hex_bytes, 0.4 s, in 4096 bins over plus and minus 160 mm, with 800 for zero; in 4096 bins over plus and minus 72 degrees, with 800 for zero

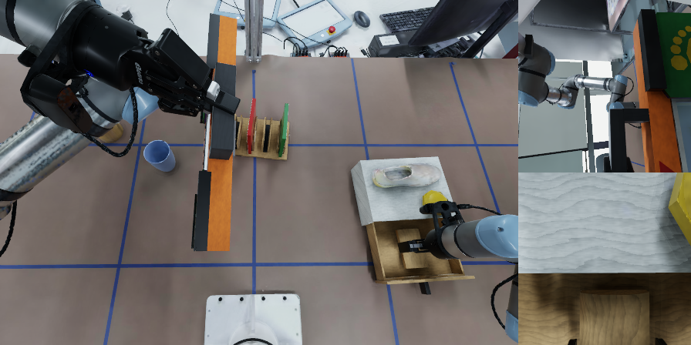R 470 782 59, 0 100 0, 100 0 6, 76. L -35 272 188, 90 30 -31, -28 95 10, 15. Camera 820, 2 94 35, 100 -2 0

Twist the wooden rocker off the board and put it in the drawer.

71880065E7FC8787FF1F6800800800800800800FFF
